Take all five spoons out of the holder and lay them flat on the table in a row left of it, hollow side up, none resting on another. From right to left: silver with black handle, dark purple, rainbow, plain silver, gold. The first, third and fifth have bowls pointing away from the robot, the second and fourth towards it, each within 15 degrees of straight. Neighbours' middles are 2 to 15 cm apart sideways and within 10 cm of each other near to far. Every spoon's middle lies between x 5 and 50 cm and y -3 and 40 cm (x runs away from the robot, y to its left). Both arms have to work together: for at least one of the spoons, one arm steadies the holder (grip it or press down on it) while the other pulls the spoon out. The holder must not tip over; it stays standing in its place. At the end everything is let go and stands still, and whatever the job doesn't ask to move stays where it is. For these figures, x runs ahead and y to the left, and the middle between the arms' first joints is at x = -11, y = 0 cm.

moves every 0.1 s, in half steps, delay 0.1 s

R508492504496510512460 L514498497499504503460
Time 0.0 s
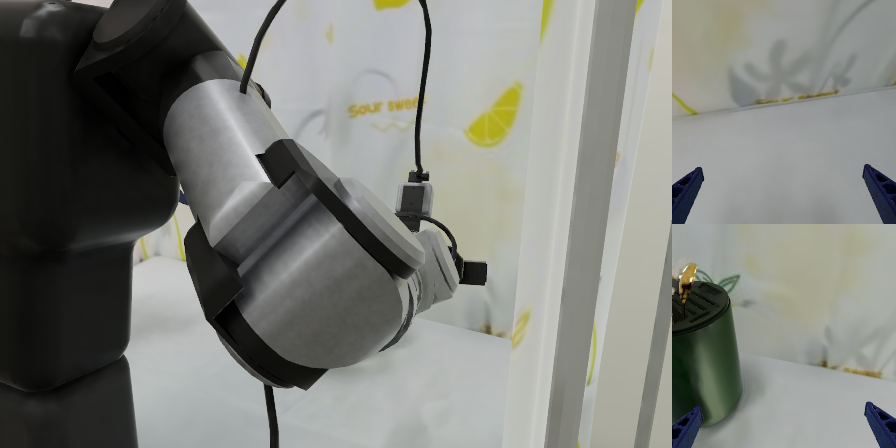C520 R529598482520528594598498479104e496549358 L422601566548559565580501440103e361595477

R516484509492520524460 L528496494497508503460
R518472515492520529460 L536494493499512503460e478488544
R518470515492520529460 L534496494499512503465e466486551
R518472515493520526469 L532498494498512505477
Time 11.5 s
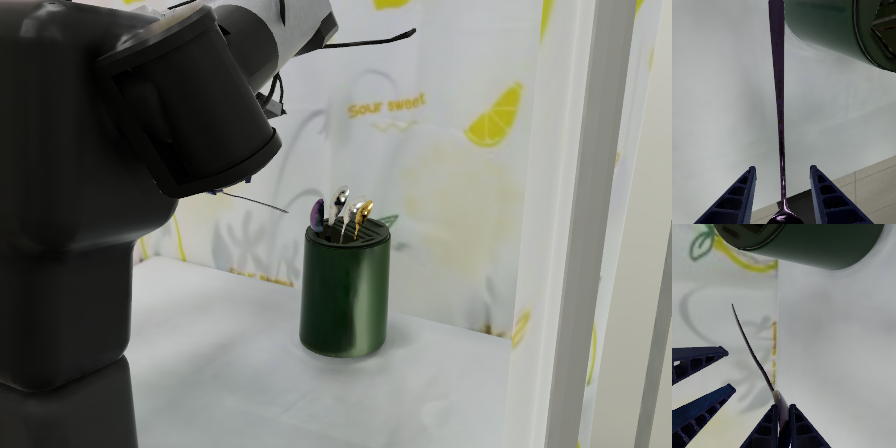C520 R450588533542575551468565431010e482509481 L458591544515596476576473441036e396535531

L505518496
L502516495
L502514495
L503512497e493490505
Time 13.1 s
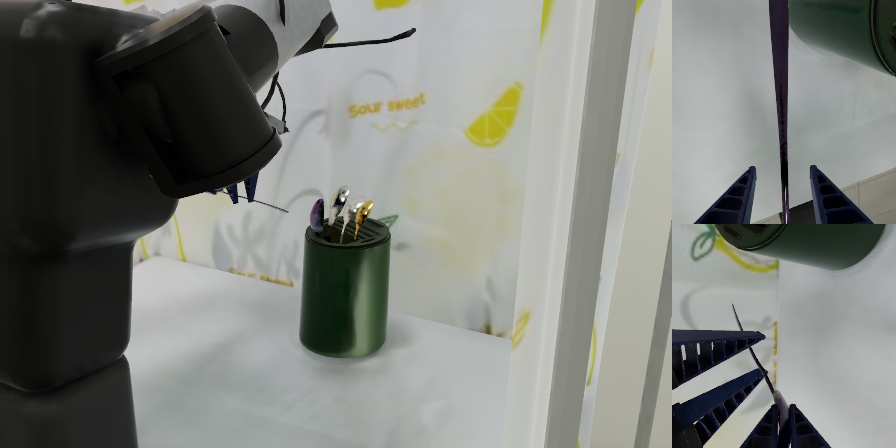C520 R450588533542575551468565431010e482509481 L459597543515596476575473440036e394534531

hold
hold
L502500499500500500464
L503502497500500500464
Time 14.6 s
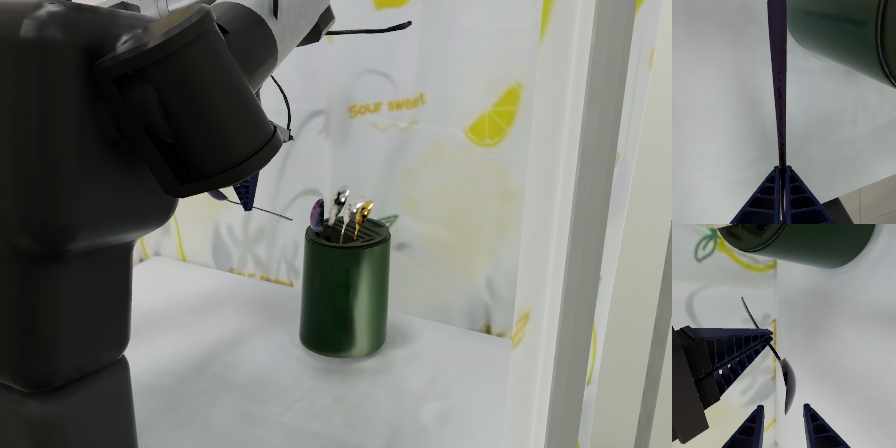C520 R446582529541576551467565431027e485506479 L461601544515596476576473440005e395535530

R538488488492510524500 L492540507513494500496e463512514
R550490492493516533500 L481556501517494500496e449522517
R553496493491516533500 L477558496519494499496
R557500494489516534500 L477558489517494500496
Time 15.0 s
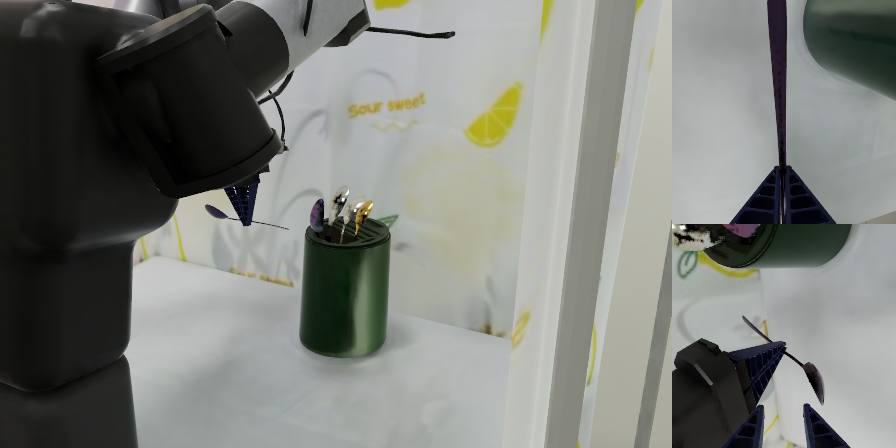C520 R456580527529585543448552432027e499506473 L459611546518598489579479442005e389539532

R557502494492516535500e594532443 L477558489517494500496
R558506495492516535500e586538440 L478558493519494499496
R557508494490516536500 L476560492519494499496
R561508497492516535500 L478558491517494500496
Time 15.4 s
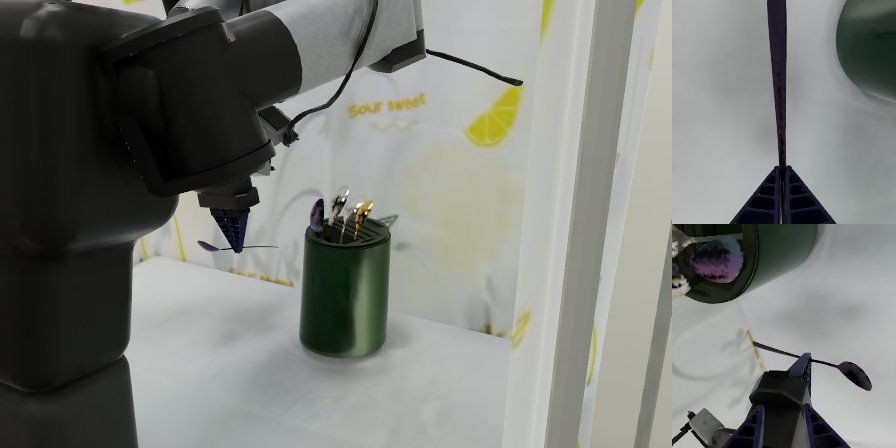C520 R467580526510593535431532435027e516511461 L455623545518598504582487445005e380544533

R563510498491516533500 L478558491517494500496
R565514497491518533500 L478558493519494499496
R566516499492520535500 L478560491517494500496
R561518498493516533500 L480554492515494499496e484542487
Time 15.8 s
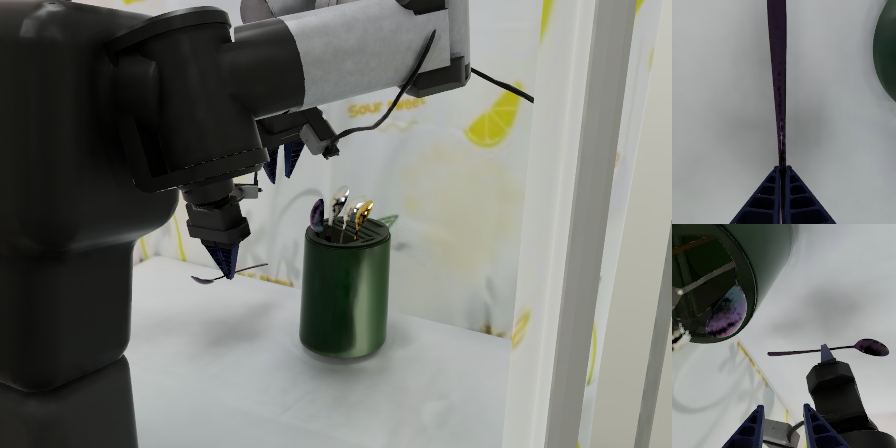C520 R479583526490595529419509442027e526516449 L450635544518597518585493448005e376550532

R553516499493514526500 L485546493513496500496e488540485
R543512501493512522500 L486538492511494500496
R524506502498508511500 L492520496506498500496
R522506500499508509500 L492516496504498500496
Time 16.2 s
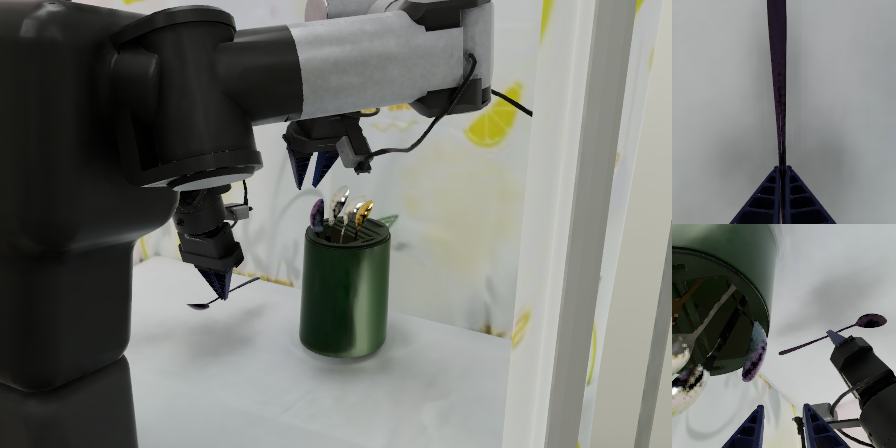C520 R488585526478594527414495448027e530520443 L448643542518595525587497451005e374556530

R519506499498506511500 L494516502506498500496
R523508500495506510500 L492520496504498500496
R519506499496504508500 L495516498504498500496
R515506499498504507500e504516494 L497512499
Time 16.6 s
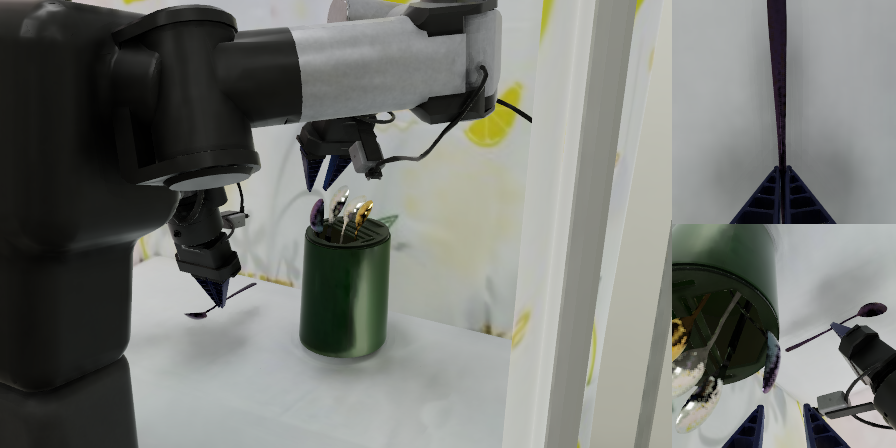C520 R491586526473593526414489451027e531522441 L447646543518594530588498452005e374558529

R512506498498504507500e504516492 L496510500504498500496
R510504498498504507500 L494510502
R508504499498502507500 L495510498
R510504498498502505500 L496508501504500499496
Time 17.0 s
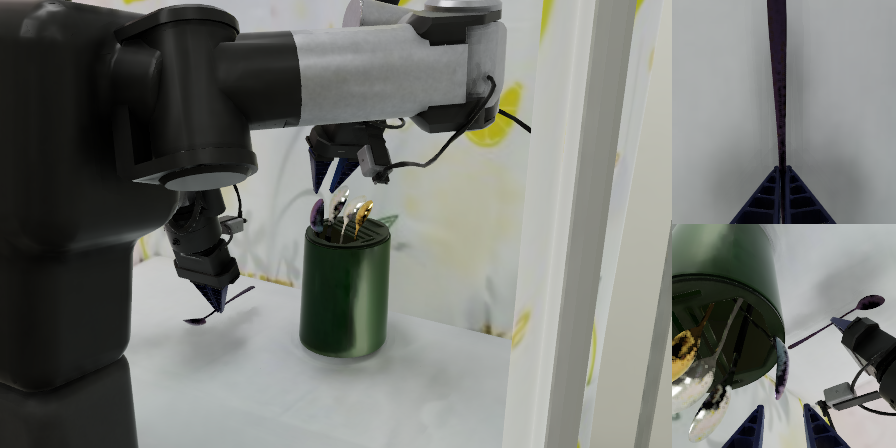C520 R494587526469591526413484453027e531524440 L446648542517593531588499453005e374560528

R507504497 L499506503
R502502499 L497504499
hold
hold
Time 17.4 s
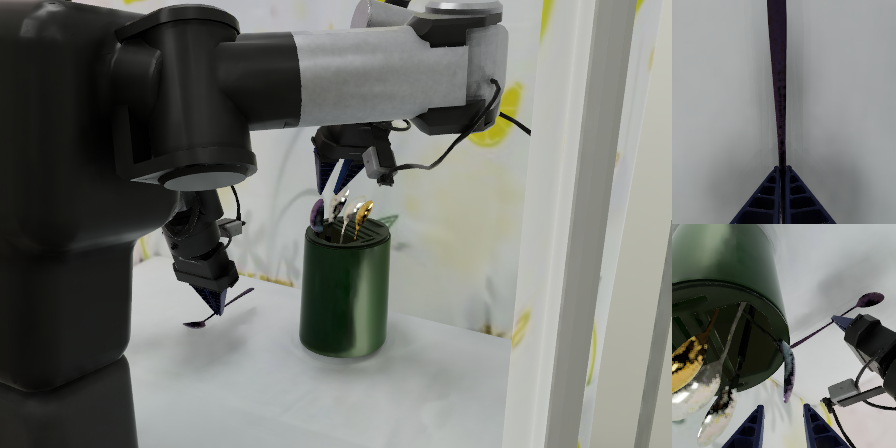C520 R495588526469591526413483454027e531525440 L446648542518593533588499453005e374561527

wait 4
R490522502501504502500 L499524503
R485538506501506502500 L498542501
R484544502498504501500 L496548500
R490524502 L498526501
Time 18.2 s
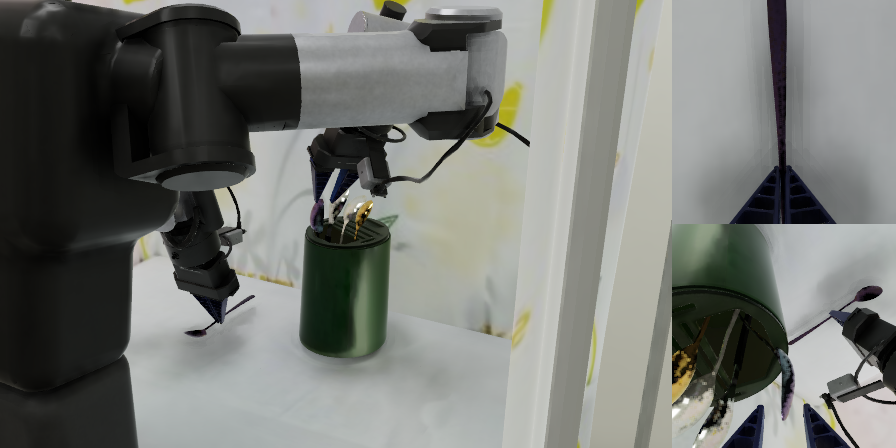C520 R492593527469591527412482457027e531527440 L446655542518593533588499453005e374562526

R493520503 L496508501
R493520505 L499502503
R493522503
R495518504
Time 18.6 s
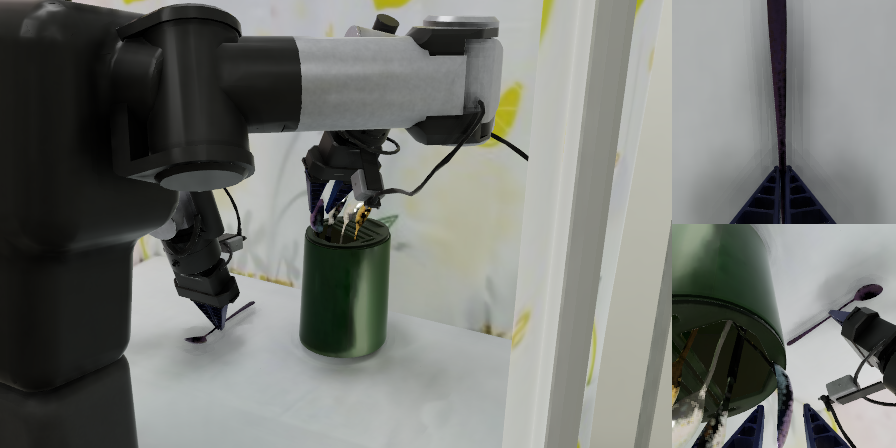C520 R491597527469591527412482457027e530528441 L446656542518593533588499453005e375564526

R497516503
R497514503
R497512503
R497512503
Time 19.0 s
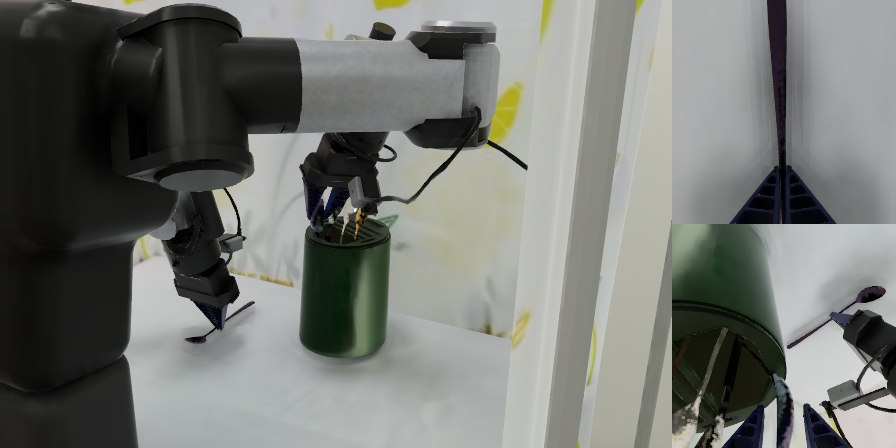C520 R490599528468591527412482456027e530530442 L446656542518593533588500453005e375564526

R499512503
R499508503
R501504502
hold
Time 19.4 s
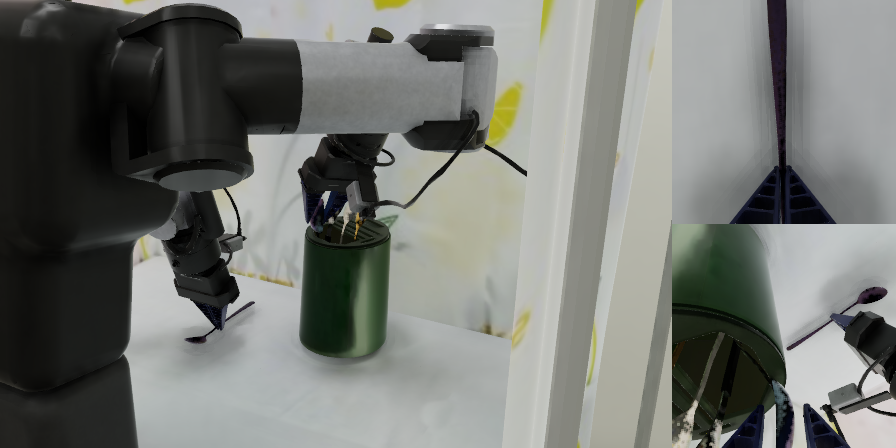C520 R489601529468591527412482457027e530531443 L446656542518593533588500453005e375564526

hold
R502502499500500500473 L500500500500500500532
R502502499500500500473 L500500500500500500532
R500502500500500500486 L500500500500500500523
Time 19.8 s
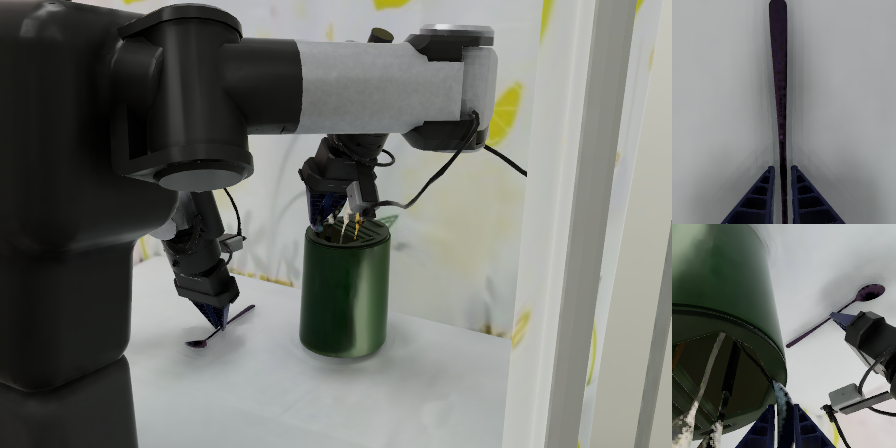C520 R490601529468591527412482457010e530531443 L446656542518593533588500453031e375564526

R500500500500500500490 L500500500500500500505
R500500500500500500490
R500500500500500500490
hold
L500488500
L500476500
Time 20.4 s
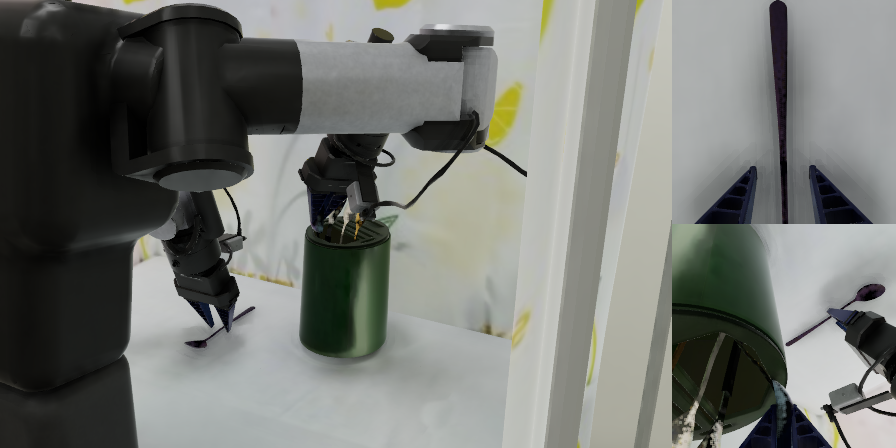C520 R490601529468591527412482457010e530530443 L446656542518593533588500453035e374563526

R495462491 L503450501
R487426483 L505432502
R482396481499486496490 L520424503499512498500
R481392477497472493490 L535426502497526497500
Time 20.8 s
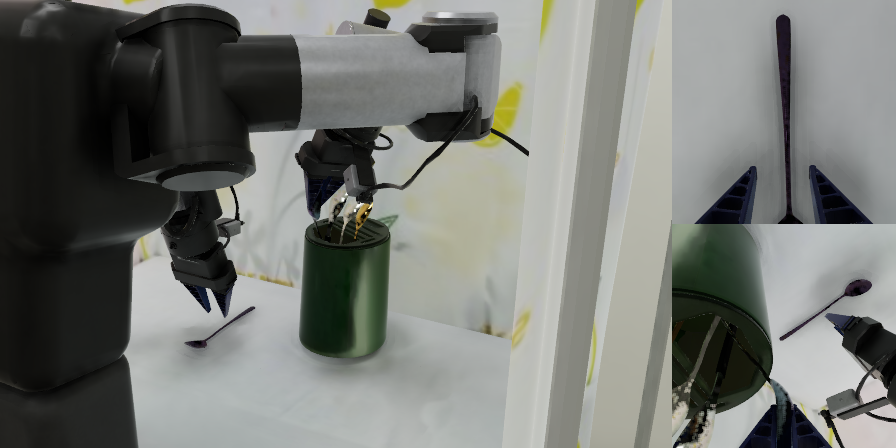C520 R487590525468592523413482454010e530525443 L446645542518593531586500450035e373558529

R482386481497468491490 L540424504497532497500
R482386481495468491490 L538426505497530497500
R486406484502468493490 L538426505496530495500e500472511
R493428486507468497490e491484510 L536428504496532495500e499476509
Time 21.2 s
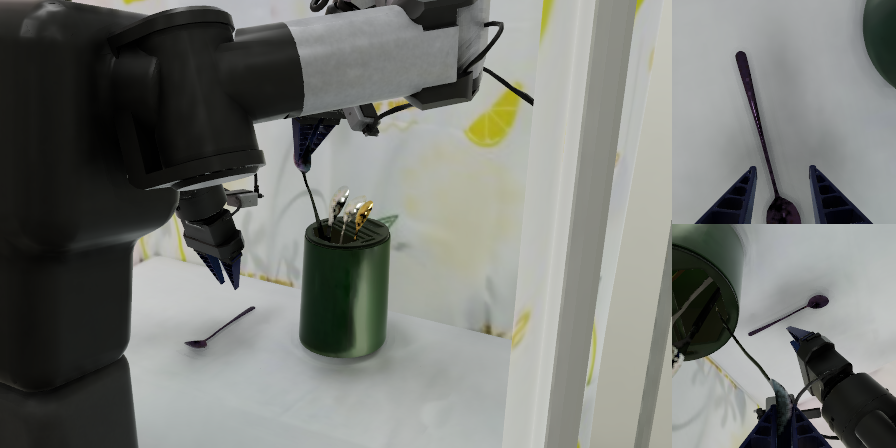C520 R484568520469594514426485434010e528517446 L453631542526594523572497431035e374550532

R501464485511470502490e505504492 L530432501496530495500
R504486488517470506490 L529432504497528497500
R510500486519470506490 L527434505497528497500
R506498487521470505490 L527436503497530497500
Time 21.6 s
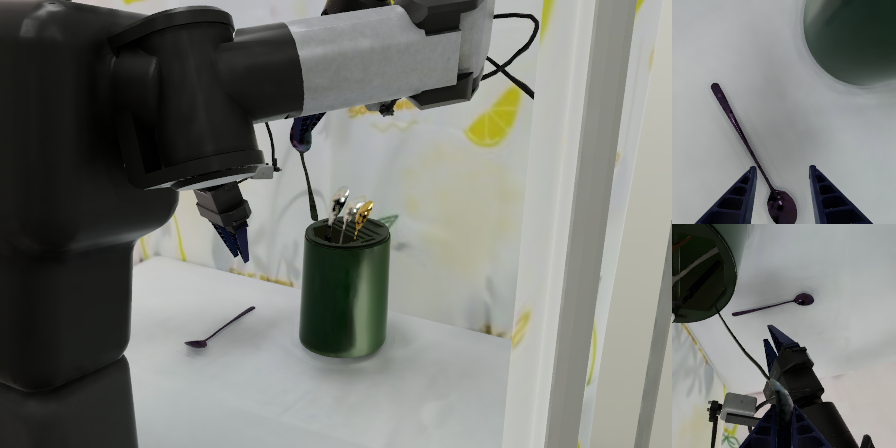C520 R485564517464592516444492418010e529517444 L459618541532594512554493416035e374544534

R504500488519470506490 L522438502497530497500
R504500488519470506490 L522438500497530497500
R503502490520470508490 L517442500497530497500
R501504491522470507490 L516444498497528497500
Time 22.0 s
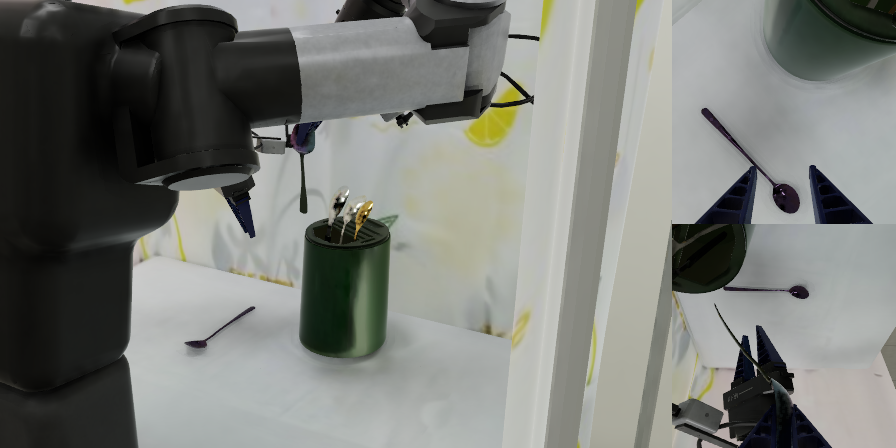C520 R485565515456588520465503406010e531521439 L463607540535594501532489406035e376539535

R500506494521472505490 L514448497497528497500
R497506493521472505490 L513448495497530497500e516492498
R494506496520470508490 L510452492495530498500e516494498
R494508496520470508490 L508454488494530496500
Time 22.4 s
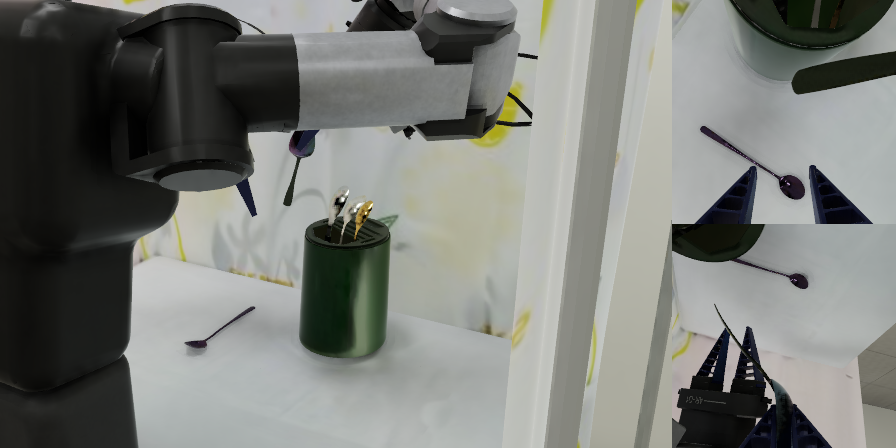C520 R485566513448582522486517403010e532525436 L465598538535593490510486401035e379536535

R491510499522472507490 L505454492495530498500
R489512500522472507490 L505456490495530498500
R485512501522472507490 L504458488497528497500
R484514502520472508490 L500462487497530497500
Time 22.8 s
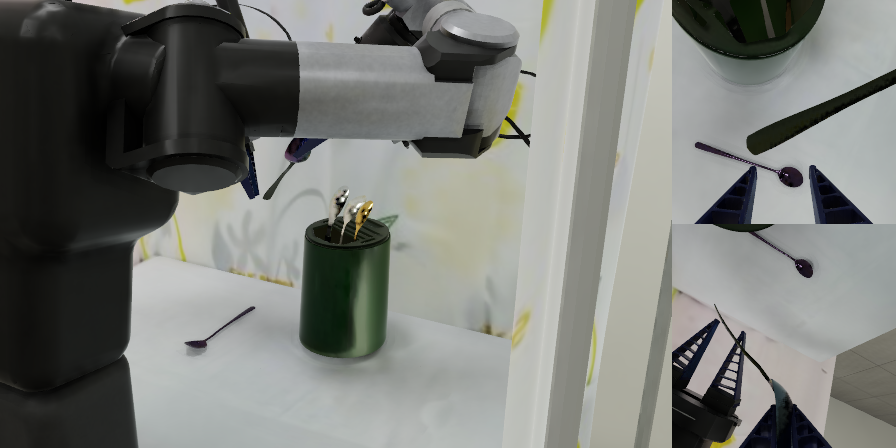C520 R482569513439576523506533406010e532531436 L465590536533592479487483402035e383533535

R482516503521470509490e490540514 L498462484495532498500
R482516503522472509490 L494464485495530498500
R481516505522472509490 L494466483495530498500
R479518508522472507490 L492470484495530498500
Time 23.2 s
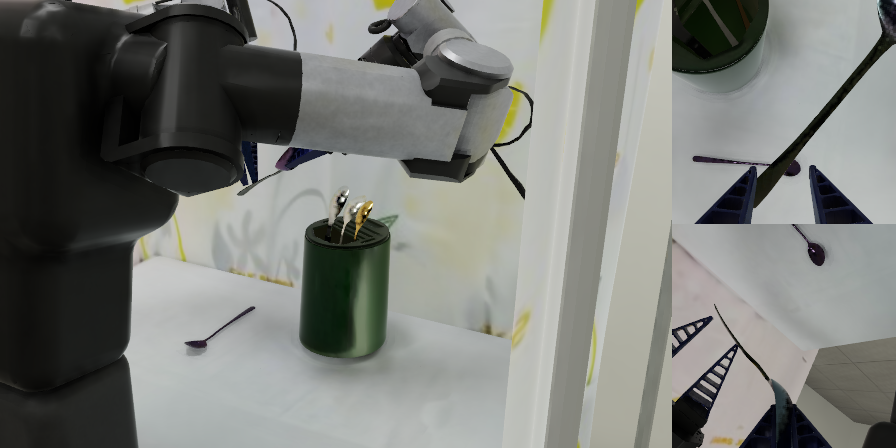C520 R478573514431569520524548416010e530537439 L463584532527591469464480409035e386531534

R478520508522472509490 L491470482495530498500
R478520508522472509490 L489470481495530498500
R476522509521474509490 L489472481497530497500
R476522509522474509490 L487472481497530497500e509470497
